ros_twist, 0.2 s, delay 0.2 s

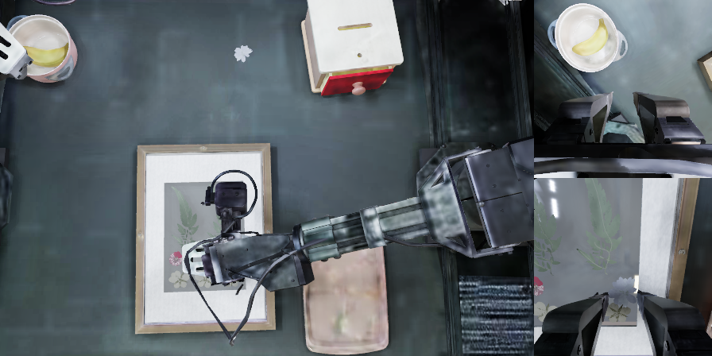R -106 -31 49, 0 0 -100, 2 -100 0, 28. L 187 303 167, 1 -1 -100, -57 -82 0, 24. Camera -79 -55 810, 14 -4 -99, -1 -100 4

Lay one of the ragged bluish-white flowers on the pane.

right_twist: {linear: {x: -0.001, y: -0.002, z: -0.002}, angular: {x: 0.00, y: 0.00, z: 0.00}}
right_gripper: {position: 0.026}
left_twist: {linear: {x: 0.000, y: 0.000, z: 0.000}, angular: {x: 0.00, y: 0.00, z: 0.00}}
left_gripper: {position: 0.024}
